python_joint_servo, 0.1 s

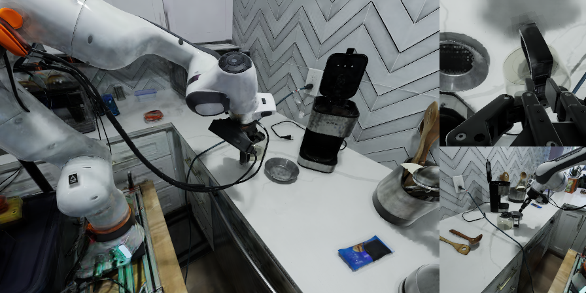R joints -1 -22 -8 -145 31 142 -49, 499 -18 140, 38 30 -88, -35 92 17, 20. Camera 152 -484 515, 36 73 -57, 89 -45 -2
arm.servo_j([-0.015, -0.388, -0.135, -2.532, 0.534, 2.472, -0.853])
arm.gripper.move(0.020)

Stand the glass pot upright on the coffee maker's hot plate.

arm.servo_j([0.000, -0.410, -0.111, -2.577, 0.502, 2.545, -0.921])
